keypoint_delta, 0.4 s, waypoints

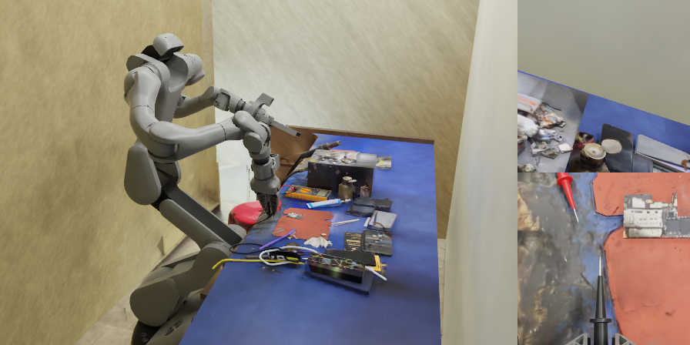R 46 765 1682, 15 94 31, 90 0 -43, 13. L 153 560 1997, 88 37 -29, -19 -30 -94, 119. Camera 825, 0 34 94, 100 0 0

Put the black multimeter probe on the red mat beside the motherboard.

R541498503514500494490500503
